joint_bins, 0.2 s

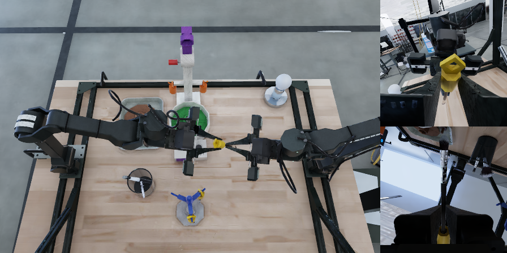R joints 11 59 37 5 21 -14, -5 -108 257, 19 95 -26, -94 9 -33, 6. L joints -1 96 70 18 4 20, -20 -66 312, -8 -99 -11, -94 11 -33, 21. Camera -294 4 1020, 42 1 -91, 0 -100 -1

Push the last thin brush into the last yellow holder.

128 129 131 127 128 128 0 128 128 128 128 128 128 0
